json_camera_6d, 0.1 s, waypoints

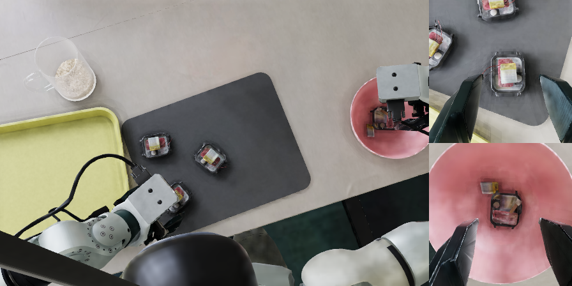R 283 -53 908, -30 25 92, -1 -97 26, 53. L -71 90 908, 49 -24 84, 64 75 -16, 52. Camera 946, 0 -19 -98
{"right": {"position": [0.283, -0.053, 0.908], "rotation": [-0.953, -0.072, -0.293, -0.007, -0.966, 0.260], "gripper": 0.053}, "left": {"position": [-0.071, 0.090, 0.908], "rotation": [0.591, -0.612, -0.525, 0.639, 0.753, -0.157], "gripper": 0.052}}

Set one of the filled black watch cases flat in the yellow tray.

{"right": {"position": [0.283, -0.050, 0.909], "rotation": [-0.952, -0.088, -0.293, 0.007, -0.964, 0.266], "gripper": 0.051}, "left": {"position": [-0.071, 0.088, 0.906], "rotation": [0.589, -0.609, -0.532, 0.643, 0.751, -0.149], "gripper": 0.052}}
